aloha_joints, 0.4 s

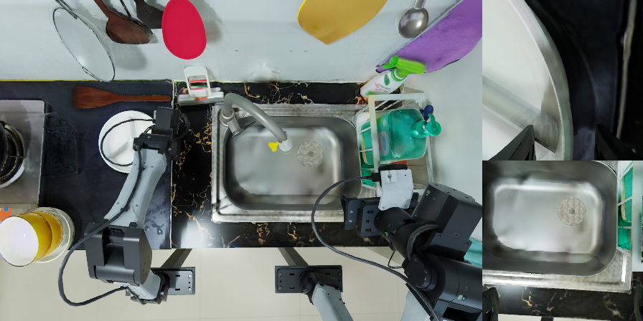R joints -15 79 98 -86 -8 -18, 270 -277 305, 41 4 -91, 7 -100 -1, 91. L joints -7 121 85 -49 -20 -4, 411 235 28, 12 33 -94, -3 -94 -33, 42. Camera 301 0 873, 8 -2 -100, -1 -100 2
[-0.129, 2.111, 1.479, -0.859, -0.341, -0.064, 0.43, -0.263, 1.376, 1.710, -1.508, -0.144, -0.308, 0.92]

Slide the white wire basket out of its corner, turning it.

[-0.203, 1.979, 1.554, -1.025, -0.301, -0.190, 0.42, -0.346, 1.437, 1.712, -1.579, -0.200, -0.629, 0.86]
